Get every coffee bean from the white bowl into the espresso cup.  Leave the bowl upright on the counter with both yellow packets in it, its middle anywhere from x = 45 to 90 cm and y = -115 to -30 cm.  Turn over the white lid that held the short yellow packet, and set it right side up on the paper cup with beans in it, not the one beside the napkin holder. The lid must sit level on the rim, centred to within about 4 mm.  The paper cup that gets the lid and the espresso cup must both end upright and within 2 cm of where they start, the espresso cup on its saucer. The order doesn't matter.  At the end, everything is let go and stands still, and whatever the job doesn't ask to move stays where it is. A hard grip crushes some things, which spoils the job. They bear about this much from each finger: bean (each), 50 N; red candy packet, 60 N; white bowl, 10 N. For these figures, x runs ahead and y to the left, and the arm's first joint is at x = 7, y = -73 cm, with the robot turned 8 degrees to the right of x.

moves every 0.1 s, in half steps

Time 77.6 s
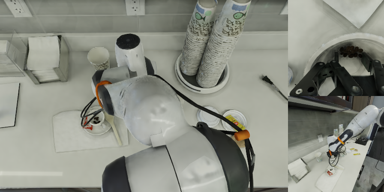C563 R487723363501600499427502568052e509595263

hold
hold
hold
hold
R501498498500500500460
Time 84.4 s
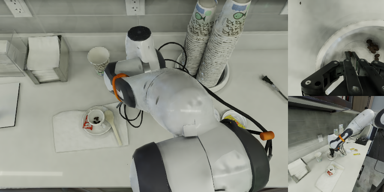C563 R493722370500600501407501462011e520599267

R505500504498496499507
R505500504498496499507
R506500505
R507476504
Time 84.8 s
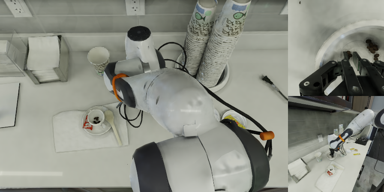C563 R493722370500600501407501462017e520599267

R506452505
R493416518
R478382529
R469378537
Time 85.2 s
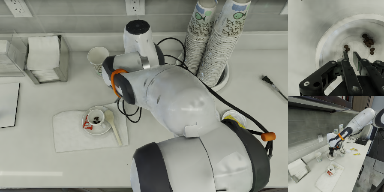C563 R491716372500600501408500461018e520599267

R462386539
R474420528
R486450517
R498472509
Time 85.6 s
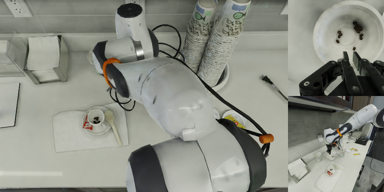C563 R486706375500600501408500460018e518598267

R503480505
R505482507
R505482507
R503486505
